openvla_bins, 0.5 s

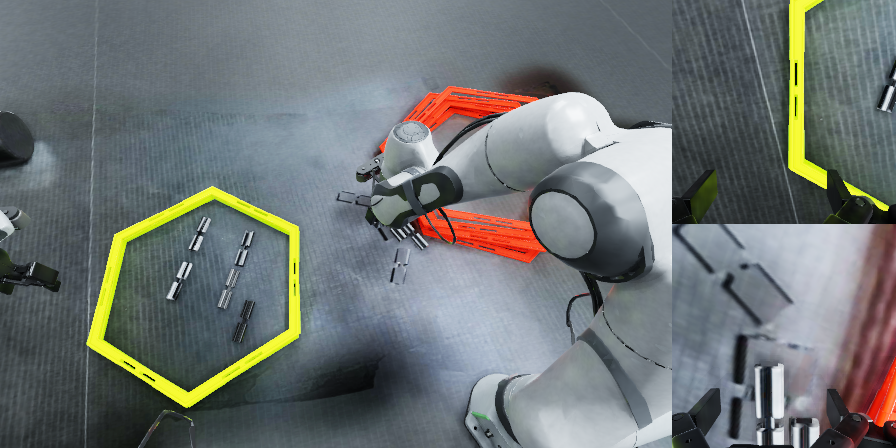R 145 -20 1031, 0 46 89, 82 -50 26, 88. L -606 130 742, 0 46 89, 100 -4 3, 88. Camera 925, 0 -46 -89

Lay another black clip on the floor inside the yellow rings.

128 128 128 128 128 128 253 128 128 128 128 128 128 255
